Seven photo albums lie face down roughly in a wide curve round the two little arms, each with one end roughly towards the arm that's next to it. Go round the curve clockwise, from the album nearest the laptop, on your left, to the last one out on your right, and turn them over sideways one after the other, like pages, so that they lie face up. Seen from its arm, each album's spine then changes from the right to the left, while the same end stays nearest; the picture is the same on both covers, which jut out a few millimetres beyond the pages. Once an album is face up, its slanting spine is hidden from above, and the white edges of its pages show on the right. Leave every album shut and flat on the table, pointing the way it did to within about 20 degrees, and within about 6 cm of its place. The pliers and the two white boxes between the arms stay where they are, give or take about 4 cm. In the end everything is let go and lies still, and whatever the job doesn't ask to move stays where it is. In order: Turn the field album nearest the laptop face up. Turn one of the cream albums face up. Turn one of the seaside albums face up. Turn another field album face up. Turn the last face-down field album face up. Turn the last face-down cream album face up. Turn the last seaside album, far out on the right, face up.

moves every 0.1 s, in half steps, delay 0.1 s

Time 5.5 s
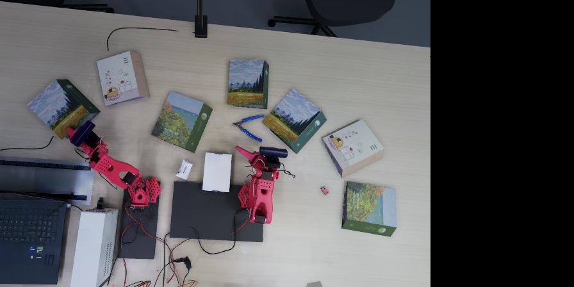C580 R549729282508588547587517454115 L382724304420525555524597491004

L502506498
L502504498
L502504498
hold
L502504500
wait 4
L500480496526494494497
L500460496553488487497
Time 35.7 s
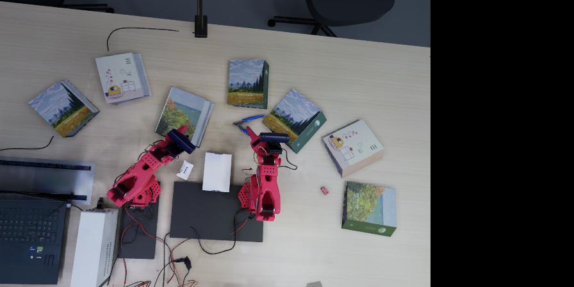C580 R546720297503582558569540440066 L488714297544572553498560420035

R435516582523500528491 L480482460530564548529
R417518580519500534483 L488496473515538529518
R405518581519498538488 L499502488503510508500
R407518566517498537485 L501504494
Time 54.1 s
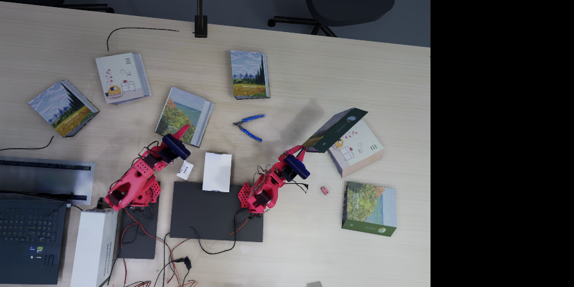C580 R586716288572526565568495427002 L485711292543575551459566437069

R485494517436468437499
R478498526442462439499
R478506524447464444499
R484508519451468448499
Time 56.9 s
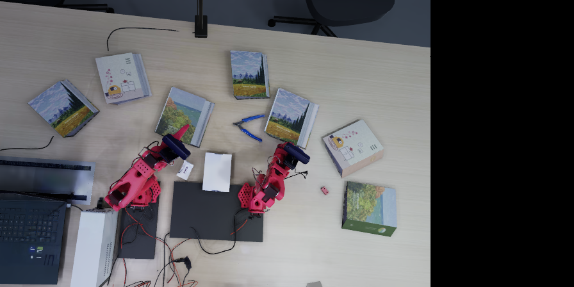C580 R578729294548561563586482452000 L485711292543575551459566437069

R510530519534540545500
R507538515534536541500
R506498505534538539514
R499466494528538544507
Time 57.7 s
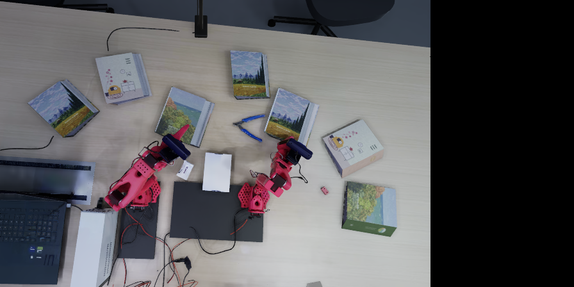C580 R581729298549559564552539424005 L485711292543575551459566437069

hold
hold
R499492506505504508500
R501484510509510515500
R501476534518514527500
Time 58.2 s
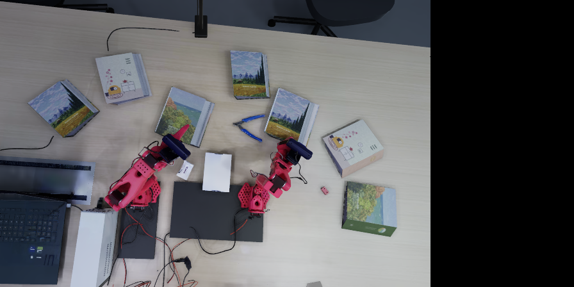C580 R580729298548562563547542423005 L485711292543575551459566437069

R497470558523516534500
R486470598523506538500
R477478622520502540500
R461484632520500540500
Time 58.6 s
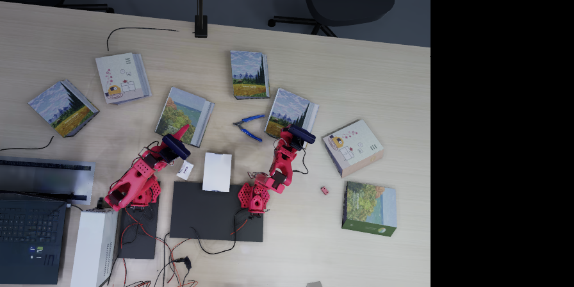C580 R579724312538564567525563426005 L485711292543575551459566437069

R451490627517502539500
R440500616513502539496
R435502608511504537500
R458510568508506527500
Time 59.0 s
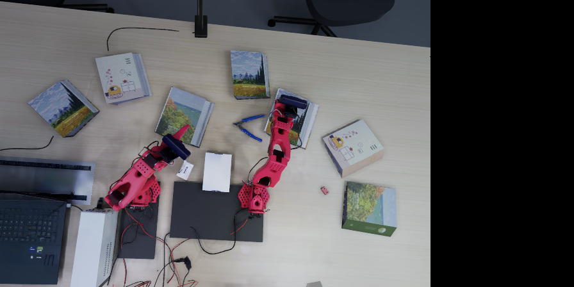C580 R569724336521566572502574432000 L485711292543575551459566437069

R481512534508508519500
R493522513503506512500
R495528506501504506500
R510518501502506504500
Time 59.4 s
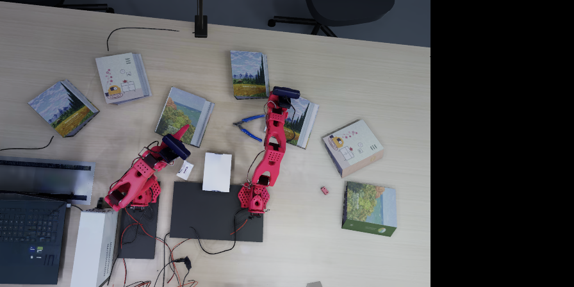C580 R565728342517567573488575435000 L485711292543575551459566437069

R526508494502508500500
R535506489502510500500
R543504486500514500500
R549506482498516500500
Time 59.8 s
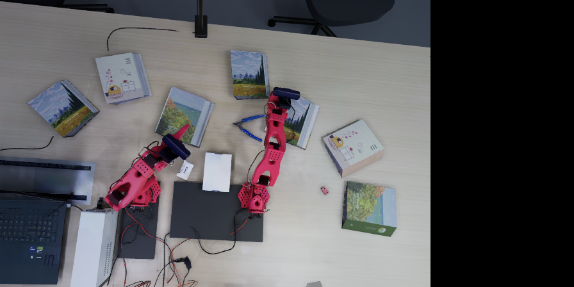C580 R568728343519564575486577438000 L485711292543575551459566437069

R549506482498514500500
R546510480496514500500
R546510478496516500500
R531510483496510500500
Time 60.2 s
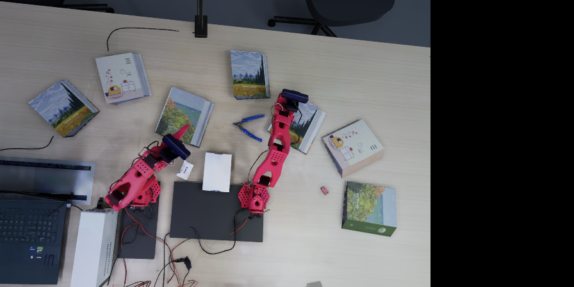C580 R575727341525563574481578440000 L485711292543575551459566437069

R517512488496506500500
R497488488496500502514
R485464487496496500507
R487478491496498500505
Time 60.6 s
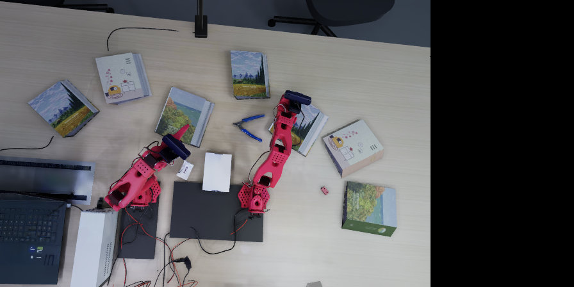C580 R577726339526565572479576439005 L485711292543575551459566437069

R496492498
hold
hold
hold
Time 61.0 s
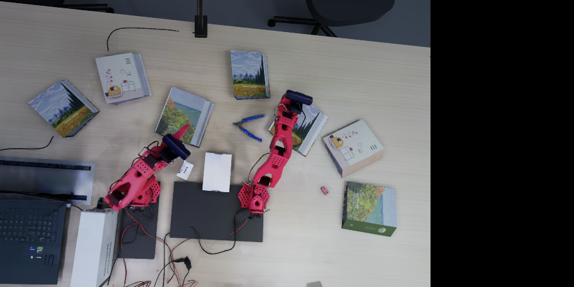C580 R577724338526565571479576439005 L485711292543575551459566437069

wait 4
R517488488500504496508
R534476477501508494508
R568484446503522494514
R595502417503534492509
R597518395501538494514
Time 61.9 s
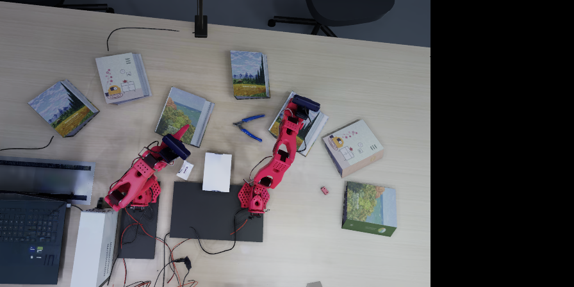C580 R585722330535564568474577441017 L485711292543575551459566437069

R587516390501540492510
R572520383501540494514
R564524380499540492510
R541526416499528494506
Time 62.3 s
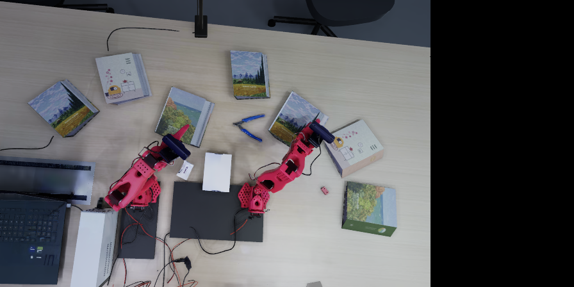C580 R603726307556562555462578451033 L485711292543575551459566437069

R524524454500516496500
R514518479500508496500
R509520483
R505508494
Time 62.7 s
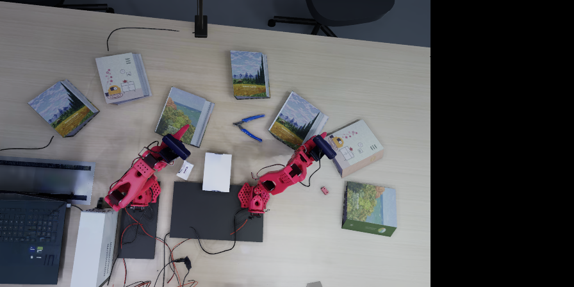C580 R607730298564560549459580456036 L485711292543575551459566437069

R504504496
hold
hold
R504500498
hold
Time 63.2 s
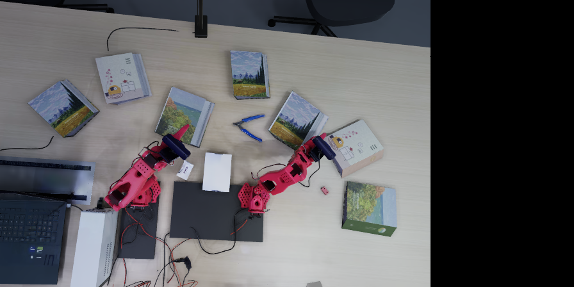C580 R607731297564560549459580455036 L485711292543575551459566437069

hold
hold
hold
R512510503502502498484
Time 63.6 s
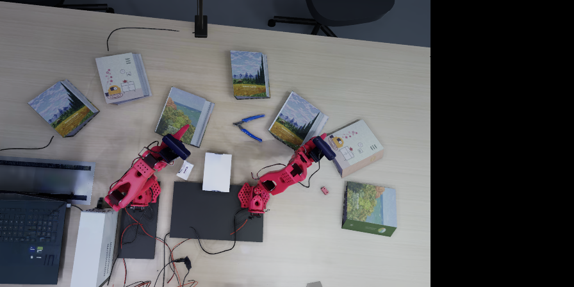C580 R608731297564560548459580456036 L485711292543575551459566437069

R523524506502504498484
R529518508502504500489
R525510506498504502500
R518506502
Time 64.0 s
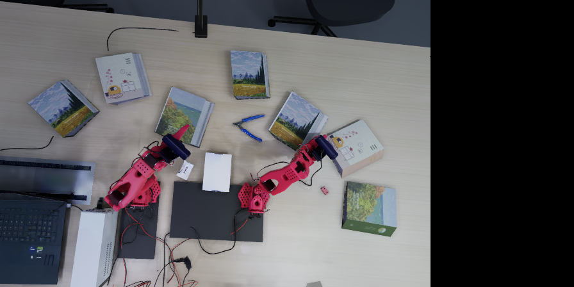C580 R613732299567556549461582458021 L485711292543575551459566437069

R512504501
R506484499513504493500
R502468498527506482500
R500454496534506473500
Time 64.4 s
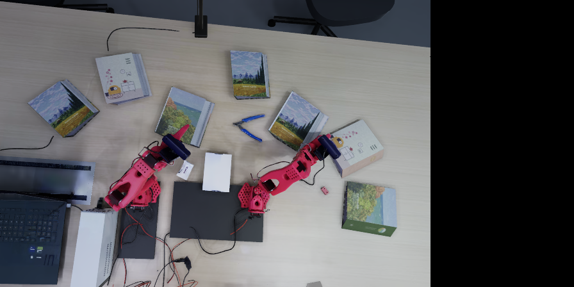C580 R615731299570551549464585462021 L485711292543575551459566437069

R500448498536506471500
R504456496528504477500
R503472494517504488500
R504496500503500490500
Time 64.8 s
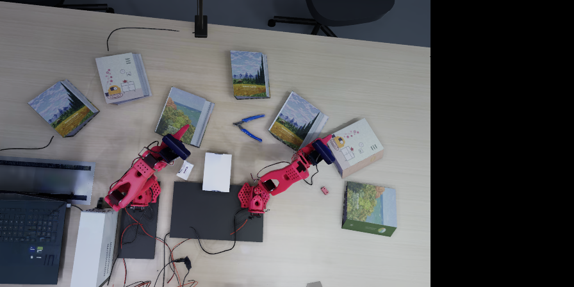C580 R614726298578532554475595479021 L485711292543575551459566437069

R503512506493496487500
R509508491495502490500
R514504475498510498500
R523500462500514500500
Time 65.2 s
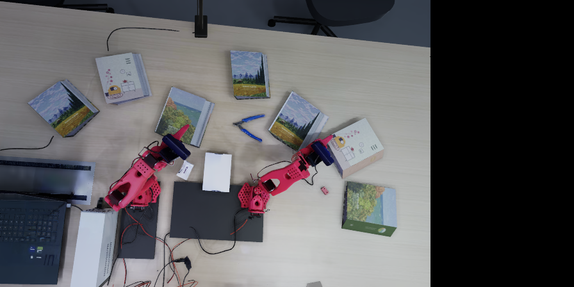C580 R616726297580527553482596479021 L485711292543575551459566437069

R525502460500516500500
R519500470502512498500
R509502483500506500500
R503500492500502500479
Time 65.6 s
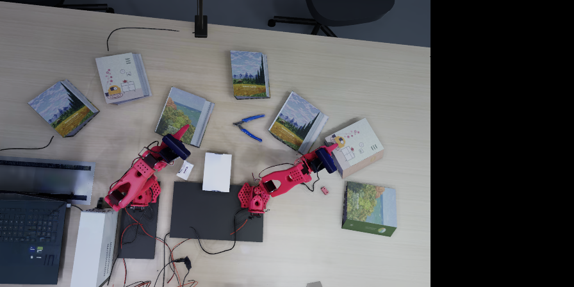C580 R620726290585526546480596481021 L485711292543575551459566437069

R502500496500502500479
R502500498500502500489
hold
hold
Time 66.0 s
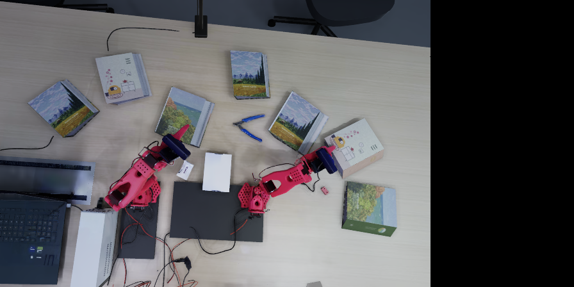C580 R620726290585525546481597482004 L485711292543575551459566437069

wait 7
R493480511482490479497
R488458521464482459497
R492458519450482456497
R501458514444484457497
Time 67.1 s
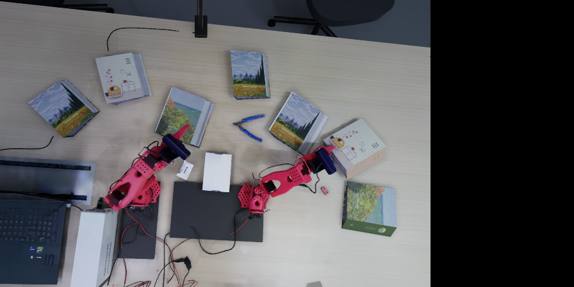C580 R619724289586523546496592462004 L485711292543575551459566437069

R514472497434490460498
R527480482428496458498
R537482459424502458498
R547482436420510459498
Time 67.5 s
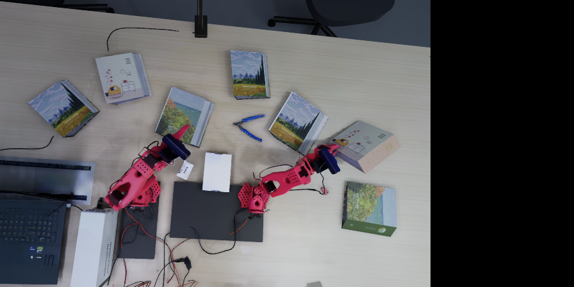C580 R621721289587522544524559423004 L485711292543575551459566437069

R542480434416508461498
R533480443413504463498
R516490471413494467497
R505498492413486471497
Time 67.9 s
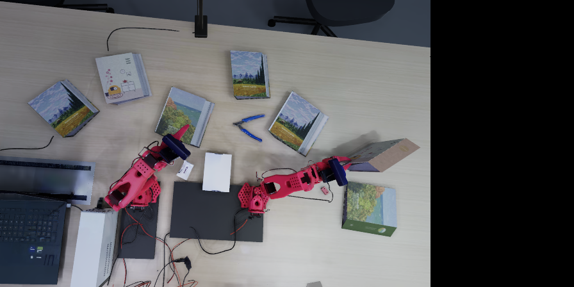C580 R629720277593521529531494405004 L485711292543575551459566437069

R497506512417480471498
R494514521421478471498
R496514520427478472498
R497512516432480476498
